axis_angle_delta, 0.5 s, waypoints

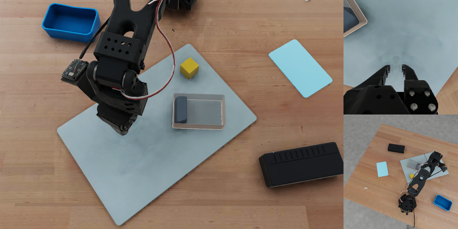R 271 -80 29, 5 -1 -100, 86 -50 5, 16. Camera 407 -8 464, -34 0 -94, 0 100 0

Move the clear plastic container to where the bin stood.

position: -2.2 6.6 2.6; rotation: 0.01 0.09 1.00 12.3; gripper: 2.2
